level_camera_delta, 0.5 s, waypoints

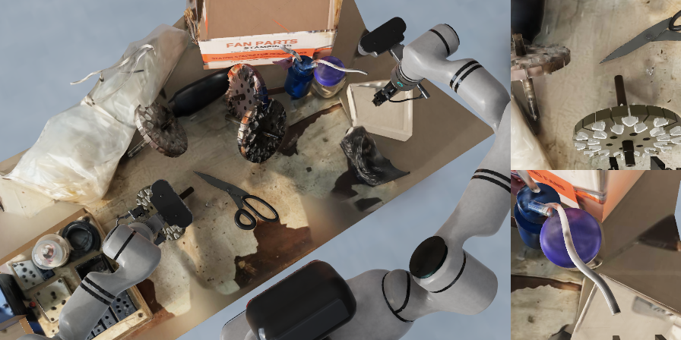R 290 1381 413, -4 100 3, 82 2 57, 41. L -217 1371 135, -4 97 23, 59 21 -78, 40. Camera 1477, 0 98 18, 100 0 0

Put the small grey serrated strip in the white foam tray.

R500500500500500500496 L502486491499500500499
